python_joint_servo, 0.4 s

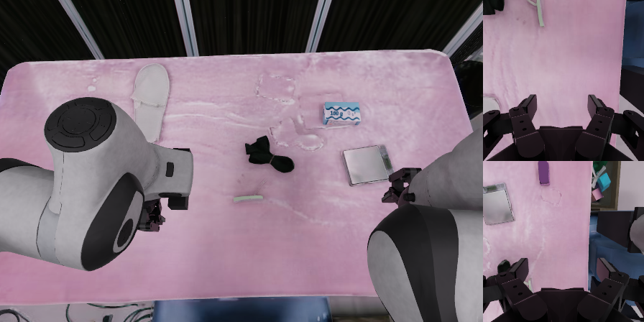R joints 0 -40 0 -154 0 112 44, 325 -248 305, -2 1 -100, -100 -3 2, 85. L joints -5 -26 -9 -154 -4 129 33, 370 161 242, 2 1 -100, -100 -3 -2, 64. Camera 216 -15 858, 37 4 -93, 5 -100 -2
right.servo_j([0.008, -0.706, -0.003, -2.688, 0.003, 1.960, 0.767])
right.gripper.move(0.085)
left.servo_j([-0.089, -0.459, -0.156, -2.687, -0.072, 2.250, 0.573])
left.gripper.move(0.064)

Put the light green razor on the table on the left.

left.servo_j([-0.118, -0.013, -0.312, -2.492, -0.014, 2.477, 0.265])
left.gripper.move(0.046)
